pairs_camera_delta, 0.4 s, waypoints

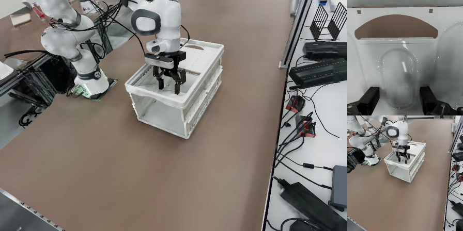R -21 -112 896, -2 81 58, -87 -30 39, 63. Camera 744, -12 -65 -75

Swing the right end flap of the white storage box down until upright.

position x=-15 y=+57 z=+5 rotation rx=-9.0 ry=-2.6 rz=+4.2 grip=+1
